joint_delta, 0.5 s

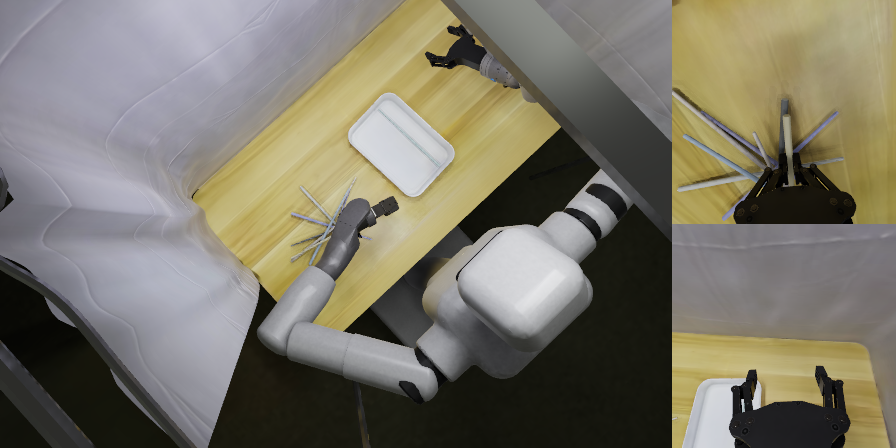R joints -9 65 14 -127 92 51 -35, 471 -325 332, 81 8 -58, 12 -99 2, 72. L joints -68 34 105 -105 -7 60 -53, 303 110 35, 0 4 -100, -97 25 1, 7. Camera 295 177 1457, 3 -3 -100, -68 -73 0

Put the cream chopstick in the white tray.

L435540479435478506451493
